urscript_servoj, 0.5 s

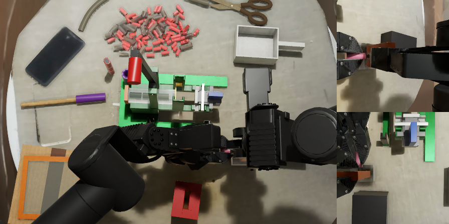R joints -102 -51 144 -138 -152 -18 -55, 255 -185 89, 5 -2 -100, -21 -98 1, 14. L joints -19 20 -60 -102 -12 32 -54, 263 -148 44, -15 -72 -68, -98 21 0, 13. Camera 176 -3 1005, 20 -4 -98, -20 -98 0
servoj([-1.7801, -0.8887, 2.5093, -2.4108, -2.6473, -0.3064, -0.9596]) # right
rq_move(222) # right
servoj([-0.3385, 0.3428, -1.0407, -1.7778, -0.2064, 0.5646, -0.9376]) # left
rq_move(225) # left

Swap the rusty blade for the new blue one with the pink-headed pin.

servoj([-1.7797, -0.8889, 2.5087, -2.4122, -2.6461, -0.3068, -0.9595]) # right
rq_move(255) # right
servoj([-0.3634, 0.3302, -1.0763, -1.7697, -0.1797, 0.5854, -0.9078]) # left
rq_move(255) # left
